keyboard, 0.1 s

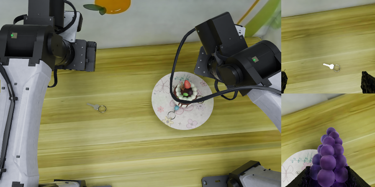R 184 610 321, 9 86 51, 97 5 -25, 41. L -165 587 326, 4 91 40, 100 -1 -8, 87. Camera 834, 0 93 36, 100 0 0

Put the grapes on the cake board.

R> a10 r10 s4 x15 L> a1 r1
